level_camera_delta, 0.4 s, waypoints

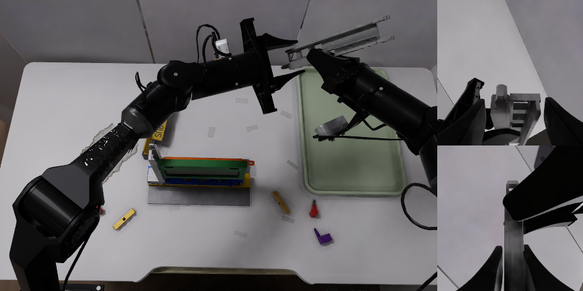R 174 541 381, -68 16 71, -65 -57 -50, 14. L 139 560 391, 92 15 36, -26 -43 86, 47. Camera 929, 1 93 37, 100 -1 0

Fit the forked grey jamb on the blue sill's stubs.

R500499500500500500486 L499500499502500501496
